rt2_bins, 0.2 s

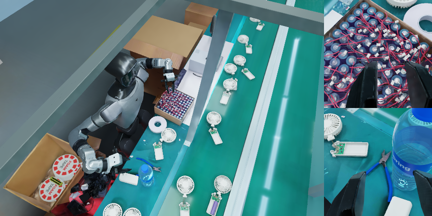R 160 -277 199, 62 55 -56, 64 -77 -6, 42. L 137 228 157, 42 -61 -67, -83 -55 -2, 23. Camera 433 -469 1128, -25 49 -84, 89 45 0

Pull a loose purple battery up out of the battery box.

0 126 136 127 127 128 134 125 124 124 123 133 131 109 185
